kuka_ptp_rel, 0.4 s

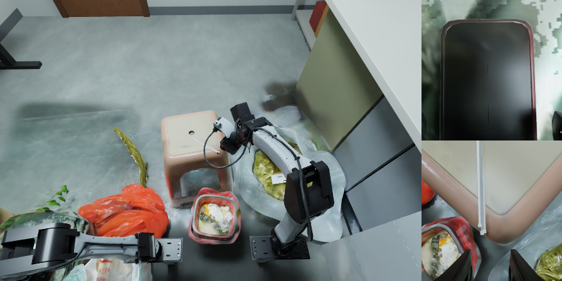R joints 21 97 78 -46 -16 -27, 362 -43 549, 28 41 -87, 79 -62 -3, 31. L joints 101 122 67 -8 10 12, -56 685 372, 8 48 -88, 100 -8 5, 98. Camera -107 20 1297, 55 -1 -84, -2 -100 0

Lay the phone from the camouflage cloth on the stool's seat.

R: PTP_REL {A1 2.00, A2 1.87, A3 1.94, A4 -0.01, A5 0.98, A6 1.24}
R: GRIP(30.2)
L: GRIP(98.2)
